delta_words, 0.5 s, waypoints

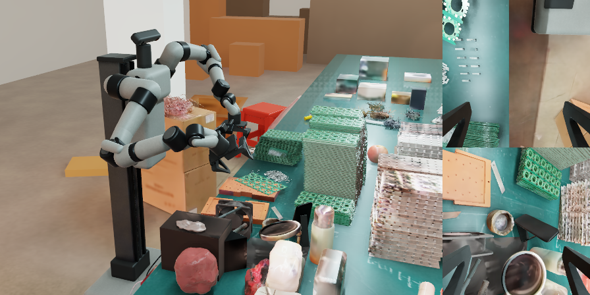R 58 568 1405, 61 71 35, 79 -59 -18, 89. L 57 685 1945, 0 100 2, -95 -1 31, 89. Camera 828, 0 34 94, 100 0 0

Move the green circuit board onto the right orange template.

R right 28 down 16 away 12 tipaway 6 cw 2 tipleft 2
